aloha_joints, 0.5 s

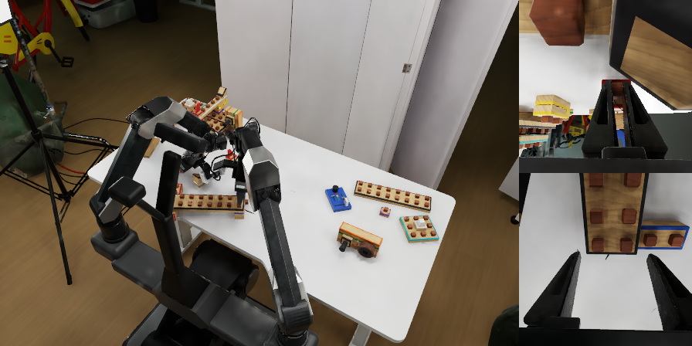R joints 47 146 -143 85 11 -71, 272 7 90, -9 15 -99, 87 48 0, 66. L joints -22 129 -77 48 29 75, 324 284 24, 7 50 -86, -99 16 1, 13. Camera -457 -517 1042, 61 38 -69, 53 -85 0
[-0.392, 2.246, -1.338, 0.838, 0.501, 1.305, 0.14, 0.823, 2.550, -2.488, 1.484, 0.187, -1.241, 0.70]

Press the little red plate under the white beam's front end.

[-0.383, 2.185, -1.458, 0.873, 0.349, 1.187, 0.00, 0.659, 2.464, -2.299, 1.292, 0.196, -1.098, 0.64]
